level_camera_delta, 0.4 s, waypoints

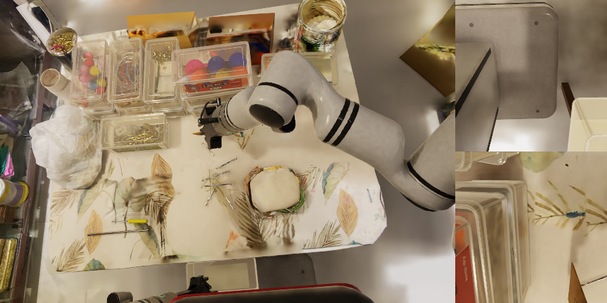R -120 621 227, -45 87 17, 11 25 -96, 1. L -114 730 -125, 45 89 4, -9 0 100, 2. Camera 715, -11 96 28, 99 11 0

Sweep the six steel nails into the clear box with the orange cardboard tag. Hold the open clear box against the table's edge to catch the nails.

R492505501497500499499 L508502502500501501498
